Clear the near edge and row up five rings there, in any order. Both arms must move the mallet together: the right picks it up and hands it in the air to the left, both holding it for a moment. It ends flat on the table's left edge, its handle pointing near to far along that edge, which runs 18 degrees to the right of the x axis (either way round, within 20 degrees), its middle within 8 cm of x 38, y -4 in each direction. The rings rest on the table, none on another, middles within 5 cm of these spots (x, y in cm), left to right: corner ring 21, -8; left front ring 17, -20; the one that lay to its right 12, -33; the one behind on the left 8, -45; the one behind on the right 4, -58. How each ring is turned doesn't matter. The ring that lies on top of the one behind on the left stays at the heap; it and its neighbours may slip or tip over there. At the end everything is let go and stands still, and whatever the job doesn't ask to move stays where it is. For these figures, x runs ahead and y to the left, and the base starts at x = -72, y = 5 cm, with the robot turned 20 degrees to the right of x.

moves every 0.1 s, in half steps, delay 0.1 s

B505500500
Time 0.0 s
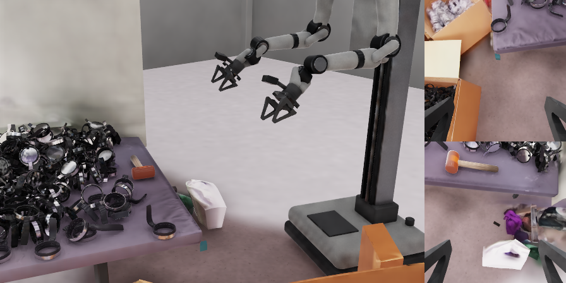C520 R502632773427567485465482592089e615576804 L545629643434567465469518593089e652575692

R498498493 B510499501
R498496493 B515499502
R498496493 B518498503
R498496493 B519498503
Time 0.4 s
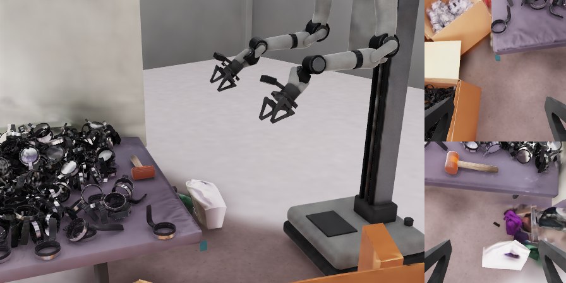C520 R501632772427567485465482592089e613576803 L543629642434567465468518593089e650575691

R499496491 B519497503
R499498496 B518497503
B518497503
B518497502
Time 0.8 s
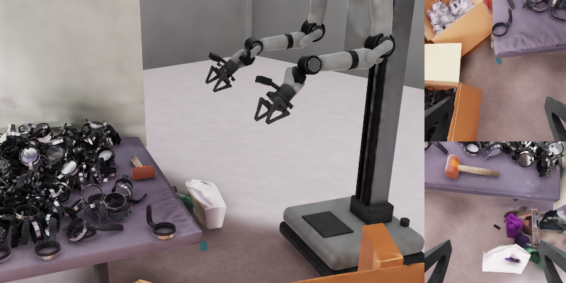C520 R496632770427567485465482592089e608576802 L539629640435567464468518593089e646575690

B518497502
B519497503
B519497503
B519497503
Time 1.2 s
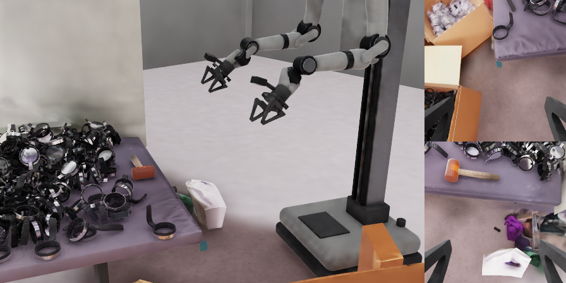C520 R491632768428567485464482592089e603576800 L535629639435567464467518593089e641575689

B519497503
B518497503
B518497503
B518497503
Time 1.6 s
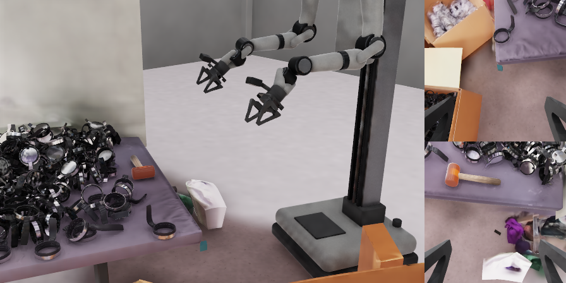C520 R486632766428567484463482591089e598576799 L531629636435567463467518593089e637575687

B519497502
B519497502
B519497503
B519497503
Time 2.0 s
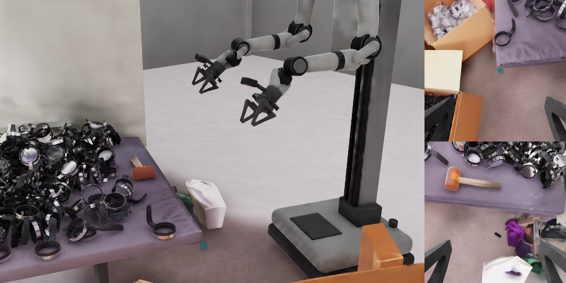C520 R481632764428567484463482591089e593576797 L527629635435567463466518592089e633575686

B518497503
B518497503
B518497503
B518497503
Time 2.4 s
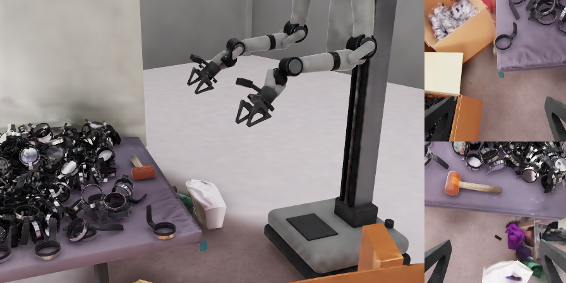C520 R477632761428567483462482591089e588576795 L523629633435567463466518592089e629575685

B519497503
B519497503
B519497503
B519497502
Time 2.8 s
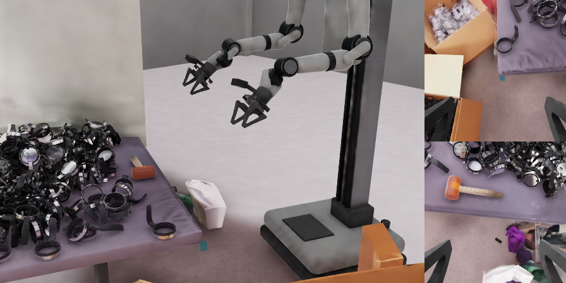C520 R472632759428567483462482591089e583576794 L520629630436567462465518592089e624575683

B518497502
B518497503
B518497503
B519497503
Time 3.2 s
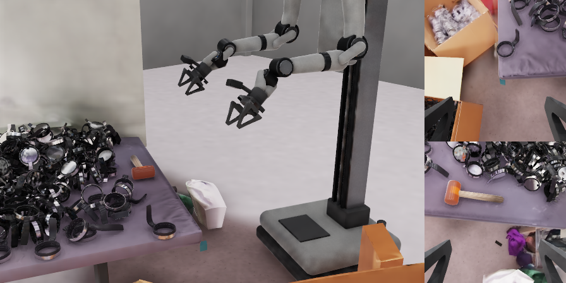C520 R467632757428567482461482590089e578576792 L515629629436567462464518592089e620575682

B519497503
B519497503
B519497503
B518497502
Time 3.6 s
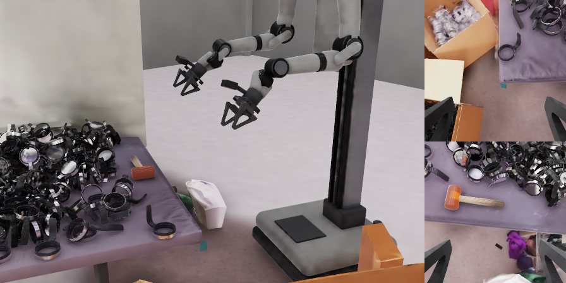C520 R462632754428567482461482590089e573576791 L512629626436567461464518591089e616575681

B518497502
B518497503
B518497503
B519497503
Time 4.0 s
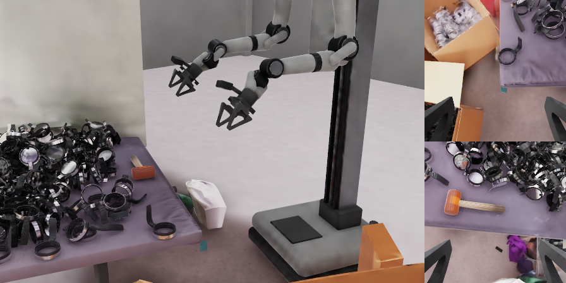C520 R458632752428567481460482590089e568576789 L508629624436567461463518591089e611575679

B519497503
B519497503
B519497503
B518497503
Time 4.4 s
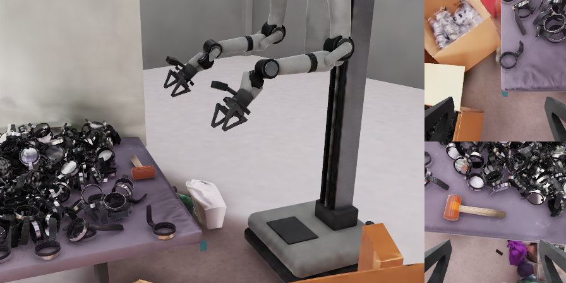C520 R453632749428567481459482590089e563576787 L504629622437567461463518591089e607575678

B518497502
B518497502
B518497503
B519497503
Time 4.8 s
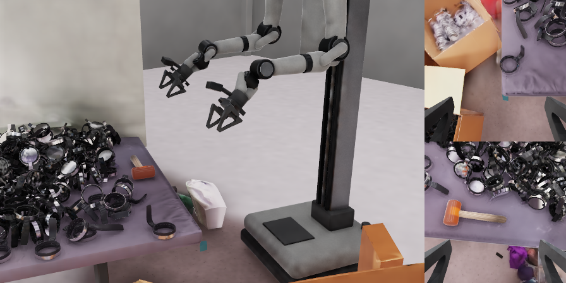C520 R449632747429567481459482590089e559576786 L500629620437567460462518591089e603575676

B519497503
B519497503
B519497503
B518497503
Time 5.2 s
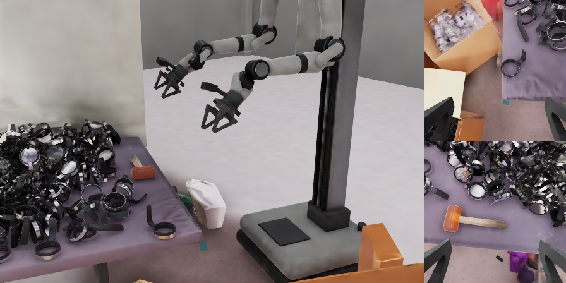C520 R444632744429567480458482589089e554576784 L496629618437567460462518591089e599575675

B518497503
B518497503
B518497502
B519497503
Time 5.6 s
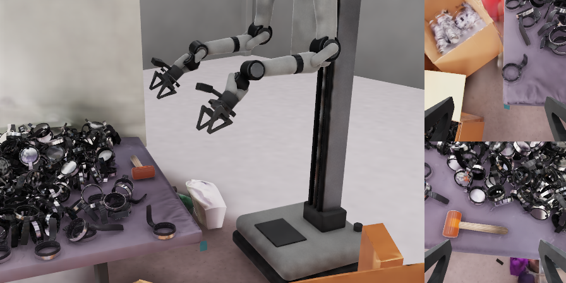C520 R439632742429567480458482589089e549576782 L492629616437567459461518590089e595575673

B519497503
B519497503
B519497503
B518497503
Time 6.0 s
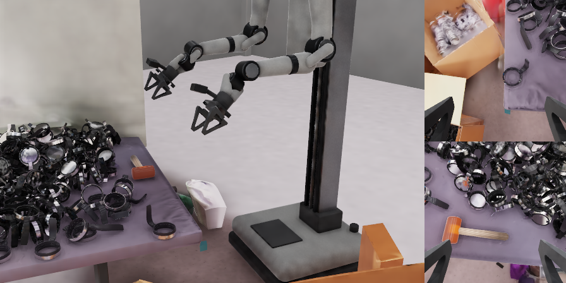C520 R434632739429567479457482589089e544576780 L488629613438567459460518590089e590575671

B518497503
B518497503
B518497502
B519497502
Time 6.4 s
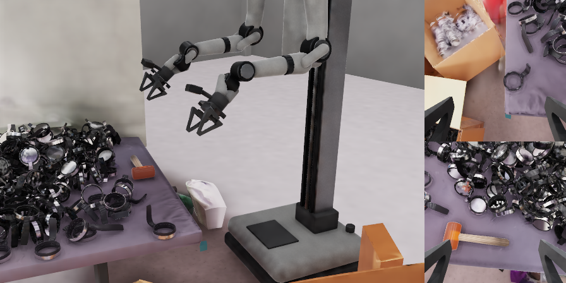C520 R430632737429567479457482588089e539576778 L484629611438567459460518590089e586575670

B519497503
B519497503
B518497503
B518497503
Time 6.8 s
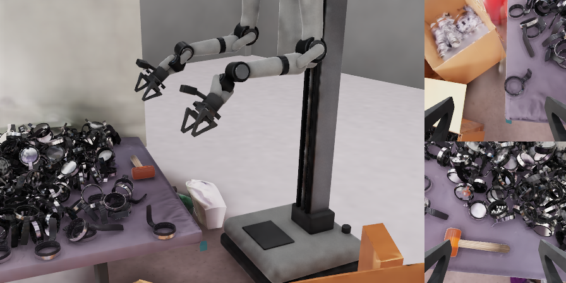C520 R425632734429567478456482588089e534576776 L481629609438567458459518590089e582575668

B518497503
B518497503
B519497503
B519497502
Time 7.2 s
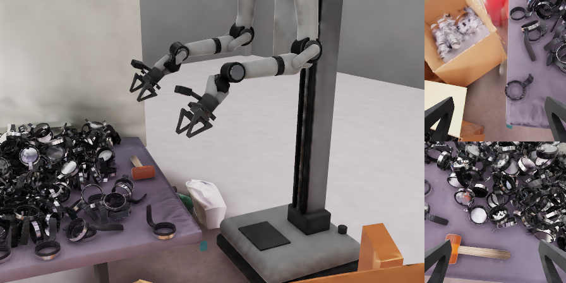C520 R421632731429567478456482588089e529576774 L477629607438567458459518589089e578575667

B519497502
B518497503
B518497503
B518497503
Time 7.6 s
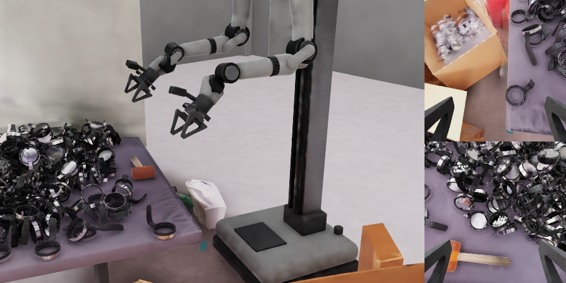C520 R416632729430567477455482588089e524576772 L473629604439567458458518589089e573575665

B518497503
B519497503
B519497503
B519497503
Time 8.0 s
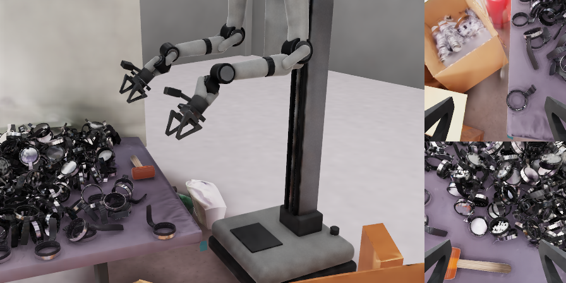C520 R411632726430567477454482587089e520576770 L469629602439567457458518589089e569575663

B519498503
B518498502
B518498502
B518498503
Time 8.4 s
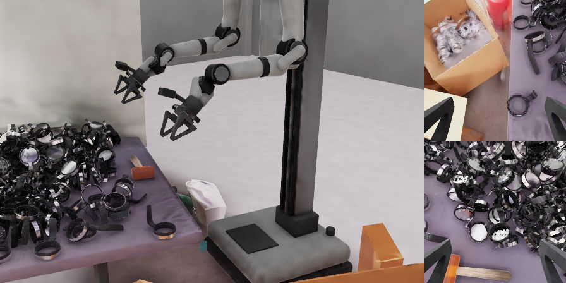C520 R407632724430567476454482587089e515576768 L465629600439567457457518588089e565575662

B518498503
B519498503
B519498503
B519498503
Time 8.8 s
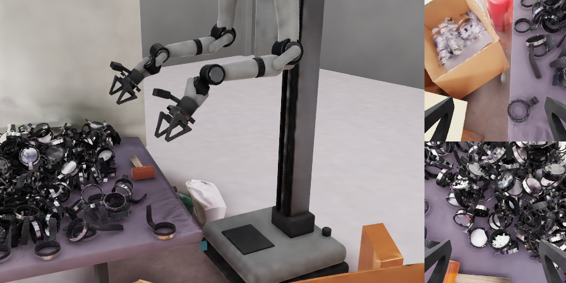C520 R402632721430567476453482587089e510576766 L462629598440567456457518588089e561575660

B519499503
B519499503
B518499503
B519499502
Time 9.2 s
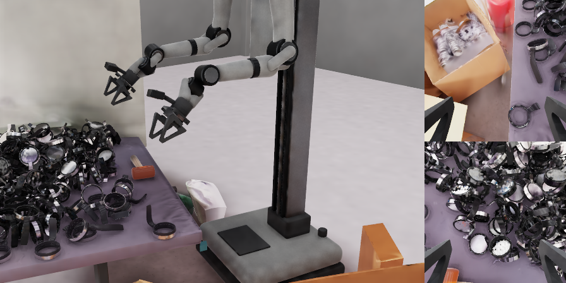C520 R398632718430567476453482586089e505576764 L458629595440567456456518588089e557575658

B518499502
B519499503
B519499503
B519499503
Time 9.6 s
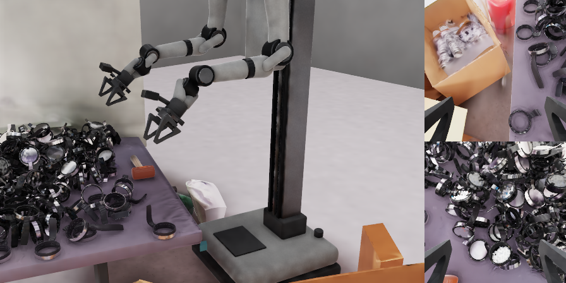C520 R394632716430567475452482586089e501576763 L454629594440567456456518588089e553575657

B519500503
B519500503
B519500503
B519499503
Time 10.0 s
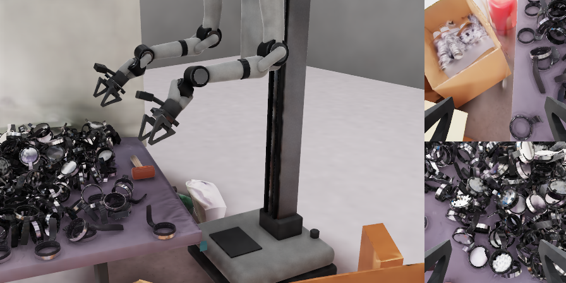C520 R389632713430567475452482586089e495576760 L450629591440567455455518587089e549575655

B519499503
B518499502
B518499502
B518499503
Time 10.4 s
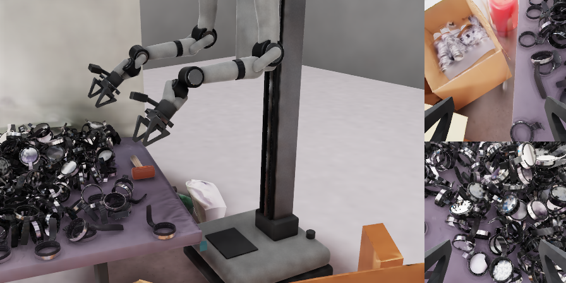C520 R384632710431567474451482586089e491576758 L447629588441567455454518587089e544575653

B519500503
B519500503
B519500503
B519499503
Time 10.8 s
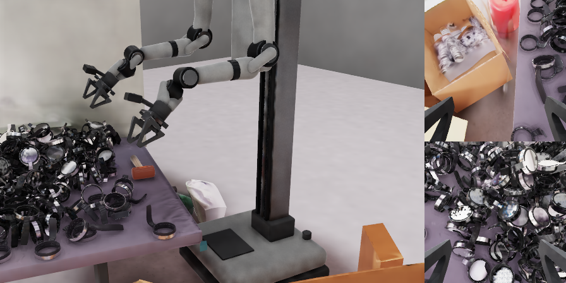C520 R380632707431567474451482585089e486576756 L443629586441567455454518587089e540575651

B519499503
B519499503
B519499503
B519500502
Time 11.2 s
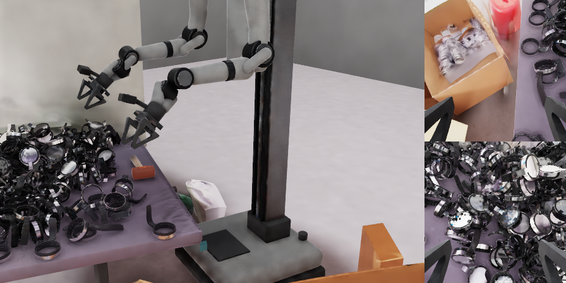C520 R376632704431567473450482585089e482576754 L440629583441567454453518587089e537575649

B519500502
B519500503
B518499503
B518499503
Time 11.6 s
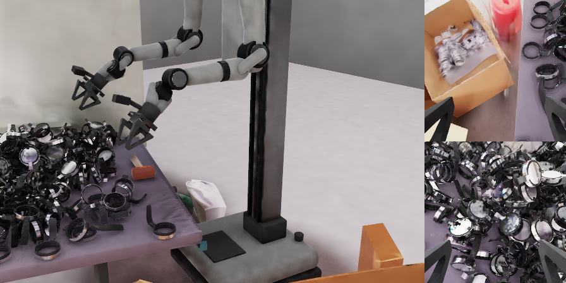C520 R371632701431567473450482585089e476576751 L436629581441567454453518586089e532575647

B518499503
B519499503
B519499503
B519499503
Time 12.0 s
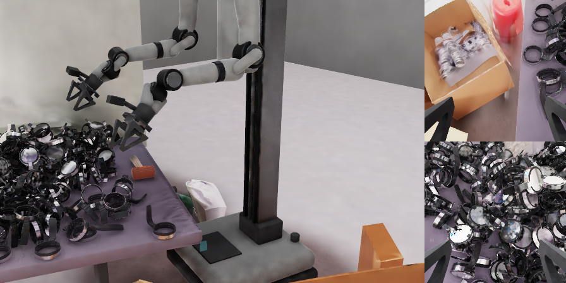C520 R367632698431567473449482584089e472576749 L432629578442567453452518586089e528575645

B519500503
B519500502
B519500502
B519499503
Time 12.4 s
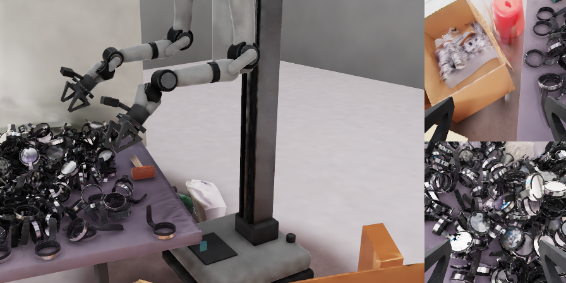C520 R362632695431567472449482584089e467576746 L428629575442567453452518586089e524575643

B519499503
B519499503
B519499503
B519499503
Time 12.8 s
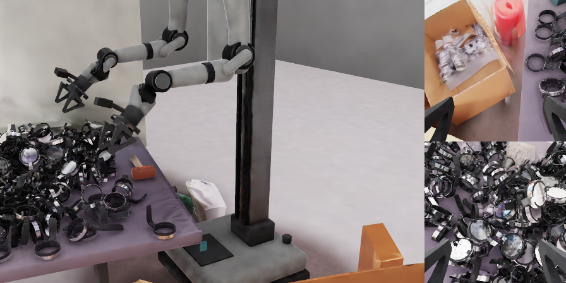C520 R358632692432567472448482584089e462576744 L425629573442567453451518585089e520575641

B519500503
B519500503
B514500502
B508500501
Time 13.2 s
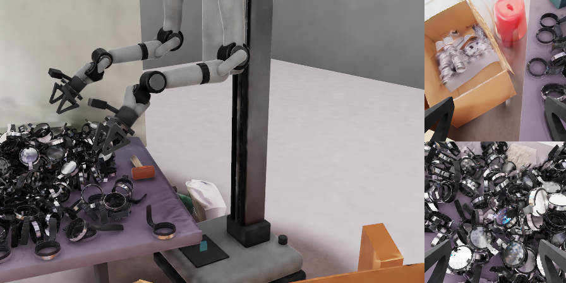C520 R354632689432567471448482583089e458576742 L421629570443567452451518585089e516575639

hold
hold
hold
R513502510501492498460 L510504506499508497460
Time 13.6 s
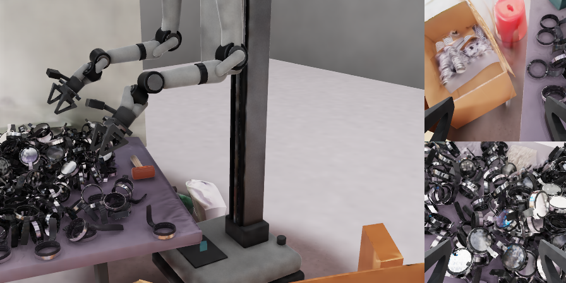C520 R352632688432567471447482583089e457576742 L420629570443567452451518585089e516575638

R527504518501484498460 L520506514501518494460
R549512538503472495474 L539512528502534489463
R571524553505464491494 L556522538505544484483
R587526568509456489500 L570528544504550481500
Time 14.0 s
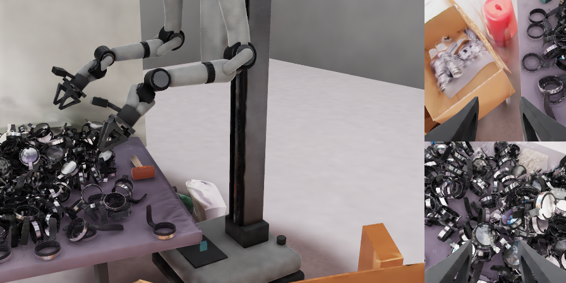C520 R359631691438568461435484575046e460575752 L424629573438569463467520592038e524573634

R593524574508450491500 L574524544502554480500
R595522575508448491500 L571522549502558480500
R598526574509448489500 L572520547502558480500
R601524569507446488500 L570520546502558480500
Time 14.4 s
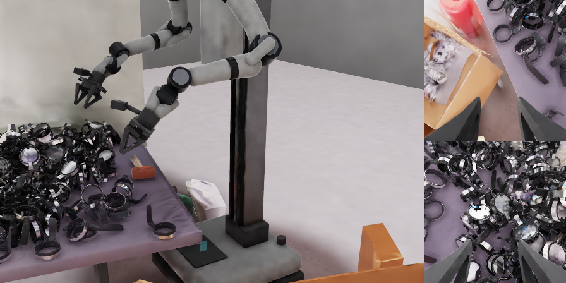C520 R377634704459573445413486547047e466568775 L438633582438578489507519598036e541566625

R600522571506448490500 L572520547502558480500
R600524571506448490500 L572520547502558480500
R605526569507446488500 L573520546502558480500
R603524570507448488500 L573520546502556480500
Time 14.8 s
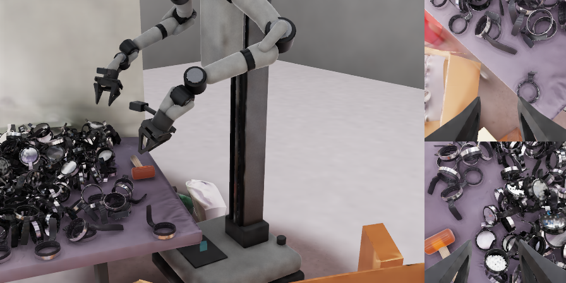C520 R393636716482576437402489515047e470558789 L450636590448584512543514589036e549556618

R601524574507450488500 L574522544502556480500
R591522563507456488500 L570520539503552483500
R578520556506462490500 L563518531503544483500
R554512539504472493500 L544512519500532488500
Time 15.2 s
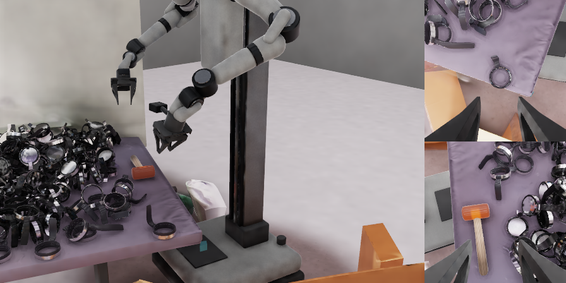C520 R414640730513578439403497476047e472550796 L465640602469589533578504562036e552547613

R535510530505482496500e521508501 L530508513500522493500
R519506516504490498500e518512497 L514504504500512496500
R503504507 L508502498
R500502504 L504502498
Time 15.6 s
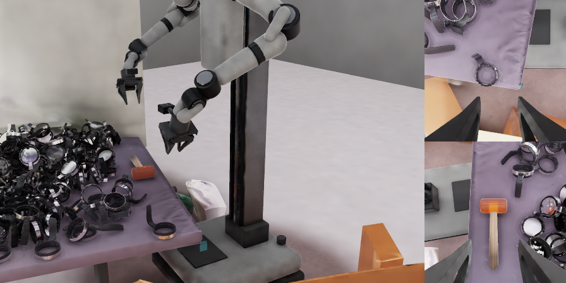C520 R420641734521579442406500465047e474549797 L470642605478590537586500551036e552546612

R502502504
R502502504
R502504504
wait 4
R500514500e500514500 L500514500e501512498
R500528500e500528500 L500528500e501526498
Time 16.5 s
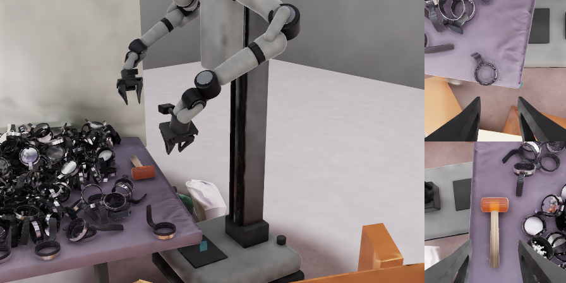C520 R420642735522579443407501464047e474550796 L471642604479591537586499551036e551546612

R497532498e501538503 L498534503e504536498
R489528496e499540509 L496534507e509540493
R491536495e498548511 L496538502e510546492
R498538496e501548514 L496538502e511546490
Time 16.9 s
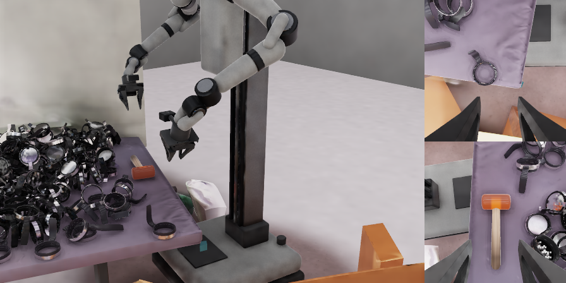C520 R420647736522580444407501464047e474554795 L471648604479591537586499551036e550550613

R498526499e500536516 L499528502e510534487
R504530498e501536514 L496528502e509534489
R501532498e499538513 L496530500e509536489
R497542498e498546511 L496538500e507546492
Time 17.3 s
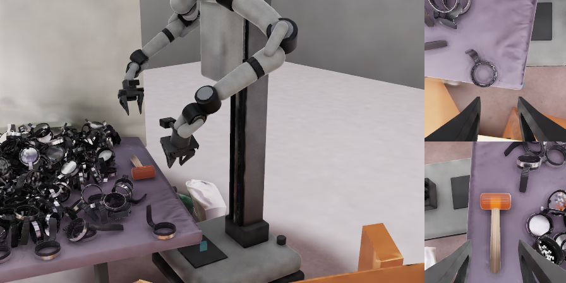C520 R421652735522579443407500464047e475560795 L471653604480591537587499550036e551556613

R498540499e499546513 L497540501e510546492
R495540497e501550514 L499542502e509548489
R502544497e500550512 L496542500e508548491
R500542500e501548514 L497540501e509546489
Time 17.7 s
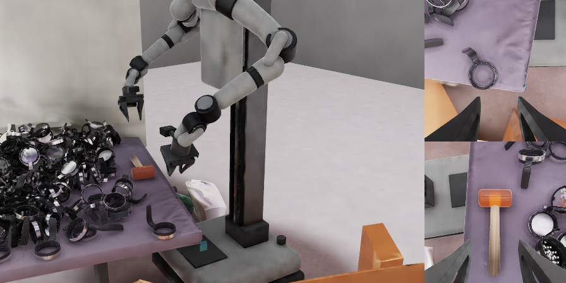C520 R421660735523579443407501464047e474567795 L471661604479591537586499550036e550563613

R493540500e499550513 L499542502e512548488
R503544495e500550512 L496542502e509548489
R503548499e501550510 L495542501e507548492
R497540501e500546512 L496538500e508546491
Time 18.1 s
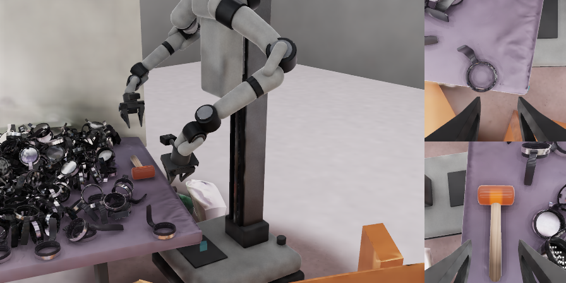C520 R421667735523579443407501464047e474574795 L471668604479590537586499550036e551570613

R491538499e499548513 L497542501e511546490
R503546495e498550511 L497542501e508548491
R501544498e499548513 L498540499e511546490
R494540499e499550513 L497542501e509548489
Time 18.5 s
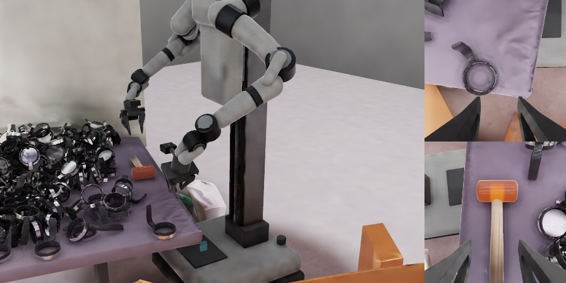C520 R421673735523579443407501464047e474580795 L471674604479590537586499551036e550576613

R500542496e500550512 L493540503e508548491
R503548499e499550509 L496542500e507548492
R497542501e498546511 L497540501e508544491
R491526499e500536512 L497530501e508534491
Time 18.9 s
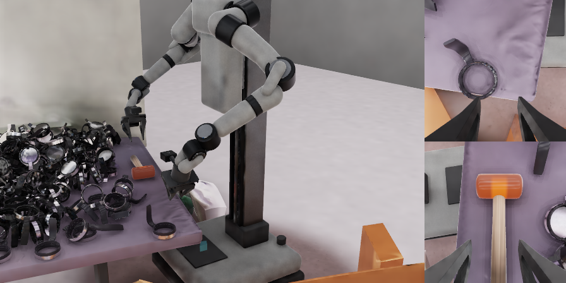C520 R422680735524579443407502464047e475587795 L471680605479590537586499550036e550583613

R500520496e501526510 L496518500e507524492
R502512497e499514509 L495508501e509514493
R499508497e499512509 L497506501e509510493
R494504499e498512511 L496504502e507510492
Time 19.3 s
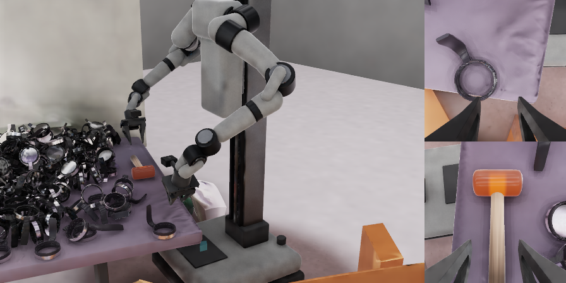C520 R421684735523579443407501464047e475591795 L471685604479591537587499550036e551587613

R492504498e498512511 L498506499e508512491
R497506498e500514512 L498508499e508512491
R496508500e500514512 L498508499e508512491
R496506500e499514513 L498506499e509512489
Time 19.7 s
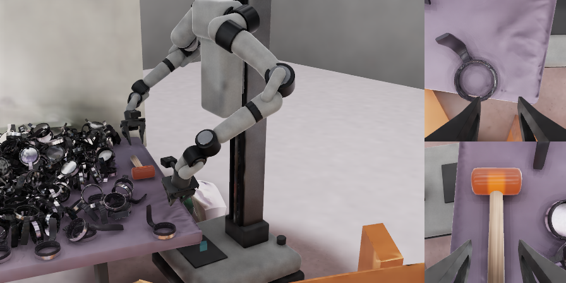C520 R421685735523579443407501464047e475592795 L471685604479591537586499551036e550588613

R497504498e498514515 L497506501e512514488
R498504496e500516516 L497506501e512514488
R502512497e498518511 L497510501e508516491
R504514498e499514509 L498508499e507512492
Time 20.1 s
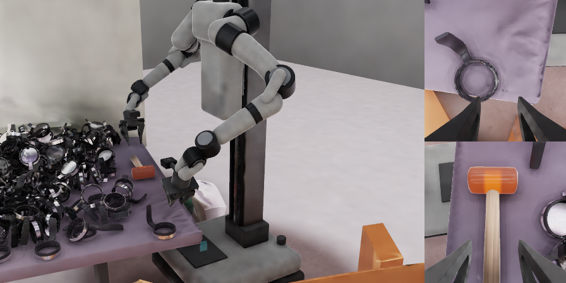C520 R420685735522579443407499464047e475593795 L471686604479591537587500550036e551589613

R499506497e499510509 L497504501e507508492
R495502501e498508511 L497502501e507508492
R493502500e498508511 Le507506492
R496502500e498508511 Le507506492
R493502500e498508511 Le507506492
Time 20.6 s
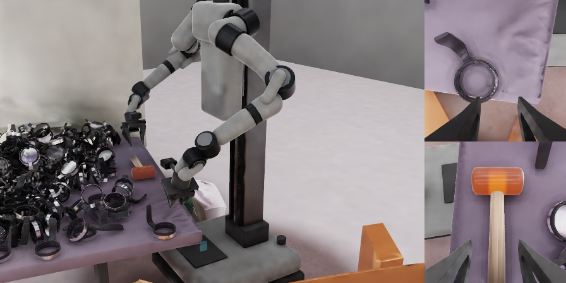C520 R421686735523579443407501464047e475594795 L471687604479591537587500550036e551590613

R496502500e498508511 Le507506492
Re498508511 Le507506492
Re500506512 Le508506491
Re500506512 Le508506491
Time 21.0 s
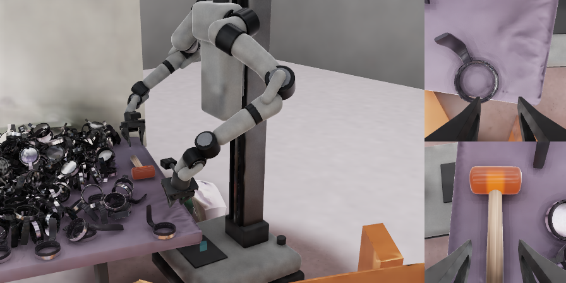C520 R420686735523579443407501464047e474594795 L470687604479591537587500550036e551590613

Re500506512 Le508506491
Re500506512 Le508506491
Re500506512 Le508506491
Re500506512 Le508506491
R498522499 L497520505500498500500
R499544497 L495536509
R494556494 L493558512498496499500
